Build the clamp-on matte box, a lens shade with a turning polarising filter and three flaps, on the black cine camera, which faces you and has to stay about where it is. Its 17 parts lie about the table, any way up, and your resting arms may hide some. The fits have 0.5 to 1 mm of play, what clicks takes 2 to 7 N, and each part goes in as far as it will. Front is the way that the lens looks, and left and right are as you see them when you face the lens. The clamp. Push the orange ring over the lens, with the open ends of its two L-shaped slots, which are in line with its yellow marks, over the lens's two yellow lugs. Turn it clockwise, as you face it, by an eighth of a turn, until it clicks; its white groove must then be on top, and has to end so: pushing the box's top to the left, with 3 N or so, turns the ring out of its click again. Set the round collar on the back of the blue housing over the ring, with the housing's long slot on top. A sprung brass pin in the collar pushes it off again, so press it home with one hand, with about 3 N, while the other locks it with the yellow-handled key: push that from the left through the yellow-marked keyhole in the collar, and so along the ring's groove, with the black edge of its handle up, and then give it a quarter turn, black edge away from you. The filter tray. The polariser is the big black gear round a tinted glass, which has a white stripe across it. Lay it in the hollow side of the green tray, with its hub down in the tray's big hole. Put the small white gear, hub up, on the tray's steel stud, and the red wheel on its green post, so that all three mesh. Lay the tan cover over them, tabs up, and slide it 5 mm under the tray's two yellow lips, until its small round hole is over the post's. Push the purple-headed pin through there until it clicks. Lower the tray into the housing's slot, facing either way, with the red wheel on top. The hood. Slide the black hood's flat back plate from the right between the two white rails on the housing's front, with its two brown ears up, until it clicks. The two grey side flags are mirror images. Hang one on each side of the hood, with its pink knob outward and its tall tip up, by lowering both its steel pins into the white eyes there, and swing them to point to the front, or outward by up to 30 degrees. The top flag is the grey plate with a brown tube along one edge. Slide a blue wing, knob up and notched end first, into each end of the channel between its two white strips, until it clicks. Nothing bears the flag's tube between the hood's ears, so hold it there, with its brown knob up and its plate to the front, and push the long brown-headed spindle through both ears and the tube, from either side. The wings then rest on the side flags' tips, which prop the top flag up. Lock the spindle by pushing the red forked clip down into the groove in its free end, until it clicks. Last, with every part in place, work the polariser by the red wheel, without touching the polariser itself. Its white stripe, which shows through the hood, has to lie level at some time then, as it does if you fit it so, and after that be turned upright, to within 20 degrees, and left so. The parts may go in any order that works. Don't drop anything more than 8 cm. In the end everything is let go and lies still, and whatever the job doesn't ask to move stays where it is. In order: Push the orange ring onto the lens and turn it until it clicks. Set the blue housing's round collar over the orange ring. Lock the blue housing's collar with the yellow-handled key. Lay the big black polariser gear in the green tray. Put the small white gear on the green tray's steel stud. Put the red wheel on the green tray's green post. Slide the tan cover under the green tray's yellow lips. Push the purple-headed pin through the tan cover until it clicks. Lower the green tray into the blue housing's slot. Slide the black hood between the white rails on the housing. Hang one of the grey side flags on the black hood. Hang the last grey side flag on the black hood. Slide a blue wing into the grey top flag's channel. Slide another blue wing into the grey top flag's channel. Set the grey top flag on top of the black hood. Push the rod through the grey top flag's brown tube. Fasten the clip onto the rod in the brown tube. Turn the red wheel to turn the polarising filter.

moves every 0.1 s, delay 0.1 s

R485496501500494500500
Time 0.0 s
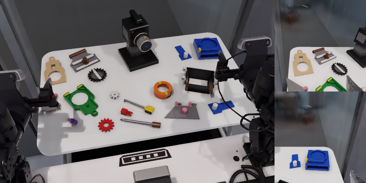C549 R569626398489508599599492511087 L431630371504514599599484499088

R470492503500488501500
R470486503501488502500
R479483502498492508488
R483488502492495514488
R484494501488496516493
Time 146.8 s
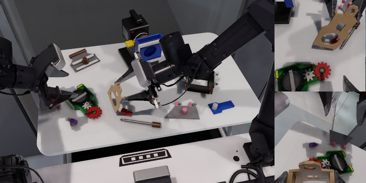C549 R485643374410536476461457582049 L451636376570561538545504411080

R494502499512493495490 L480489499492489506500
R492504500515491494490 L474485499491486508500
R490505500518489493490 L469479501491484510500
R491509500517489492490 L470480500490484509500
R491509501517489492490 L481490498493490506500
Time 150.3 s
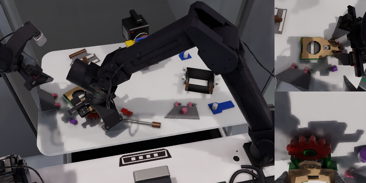C549 R461666380467588535425499433049 L437625377548577543567500425080

R500497502
R500497502
R500497502
R500498501
R500498501
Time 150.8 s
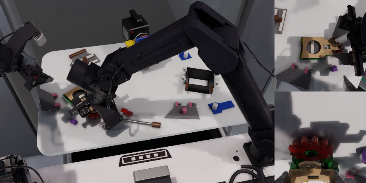C549 R461666381468587536426500433049 L437625377548577543567500425080

R499498500
hold
R500501500
R500505499501500499490
R500505499
R501506499
R501507499
R501508499
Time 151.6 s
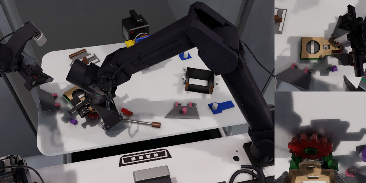C549 R461665381467587538426501433049 L437625377548577543567500425080

R501508499
R502509499
R501509499
R501509499
R501509499
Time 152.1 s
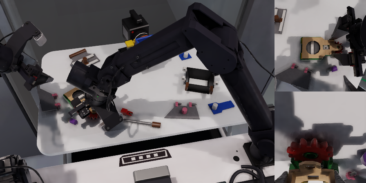C549 R461667381468587538426501433049 L437625377548577543567500425080

R501508499
R501507499
R501506499
R502506499
R502506499
R501505499
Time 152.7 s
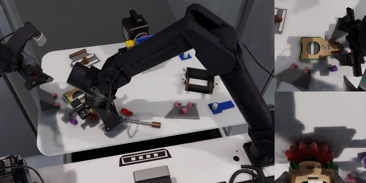C549 R461668381468587538426501433049 L437625377548577543567500425080

R501504500
hold
hold
hold
R500501500500500500514
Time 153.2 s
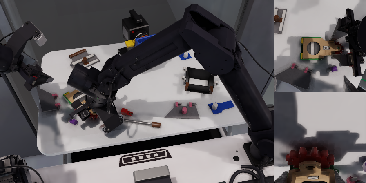C549 R461669381468587538426502433049 L437625377548577543567500425080

R500500500500500500509
R500500500500500500505
hold
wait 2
R503500496
R506499493
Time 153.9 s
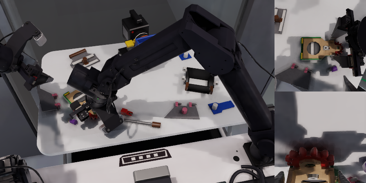C549 R461669381468587538426502433058 L437625377548577543567500425080

R507497491
R505493491
R502494495500501502481
R499495499500501502481
R497495502500501502489
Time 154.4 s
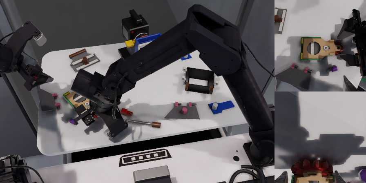C549 R465670377469587537427503432046 L437625377548577543567500425080

R496495504
R496496505
R495497505
R496499505
R496499504
